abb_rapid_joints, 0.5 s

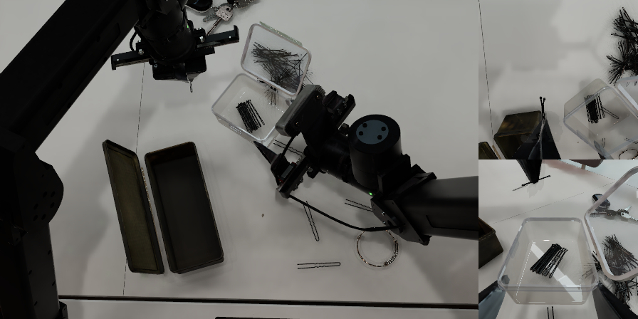R joints 37 102 32 50 -15 -8, 317 -8 69, 54 76 -36, 81 -58 0, 78. L joints -25 118 109 -76 3 -34, 372 121 118, 1 -9 -100, 17 -98 9, 1. Camera 4 -1 844, 32 6 -95, 3 -100 -5
T_ROB_R: MoveAbsJ [36.7,101.7,32.0,49.7,-15.4,-7.8], vmax, fine, tool0;
T_ROB_R: g_MoveTo 77.7;
T_ROB_L: MoveAbsJ [-24.7,118.1,109.4,-76.2,2.7,-34.4], vmax, fine, tool0;
T_ROB_L: g_MoveTo 0.9;

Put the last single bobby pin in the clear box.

T_ROB_R: g_MoveTo 50.0;
T_ROB_L: MoveAbsJ [-36.3,116.6,99.3,-62.9,2.8,-61.5], vmax, fine, tool0;
T_ROB_L: g_MoveTo 0.0;
